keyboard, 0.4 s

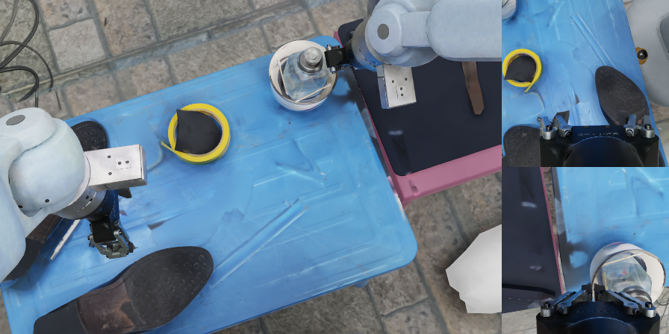R 131 1140 517, -22 94 27, -96 -16 -24, 4. L -162 1019 234, 17 99 2, 12 0 -99, 70. Camera 1196, 0 96 29, 100 0 0

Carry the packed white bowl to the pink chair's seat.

R> a1 r39 x4
